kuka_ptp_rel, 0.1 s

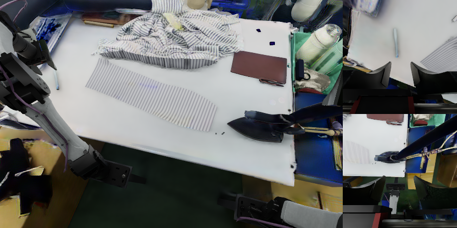R joints -10 86 111 -87 -6 -10, 281 -340 311, 48 2 -88, 3 -100 -1, 87. L joints 48 135 131 -69 3 12, 332 664 104, 23 17 -96, 58 -82 -1, 60. Camera 2 -3 704, 37 14 -92, 24 -97 -5

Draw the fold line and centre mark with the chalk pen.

L: PTP_REL {A1 0.12, A2 0.47, A3 -0.30, A4 0.57, A5 -0.03, A6 -0.06}
L: GRIP(58.7)
